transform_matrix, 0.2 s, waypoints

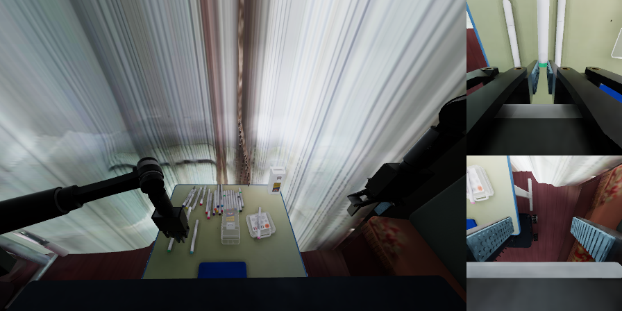R 372 -430 273, 0 1 -100, 1 -100 -1, 84. L 378 222 76, 0 0 -100, -2 -100 0, 12. Base. Camera 108 1 739, 78 0 -63, -1 -100 -1
right matrix: 1.000 0.008 -0.001 0.372 0.008 -1.000 0.014 -0.430 -0.001 -0.014 -1.000 0.273; gripper: 0.084
left matrix: 1.000 -0.017 0.000 0.378 -0.017 -1.000 -0.002 0.222 0.000 0.002 -1.000 0.076; gripper: 0.012
base: 0.000 0.000 0.000

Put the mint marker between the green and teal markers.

left matrix: 1.000 -0.015 -0.001 0.352 -0.015 -1.000 0.004 0.233 -0.001 -0.004 -1.000 0.056; gripper: 0.007
base: 0.000 0.000 0.002
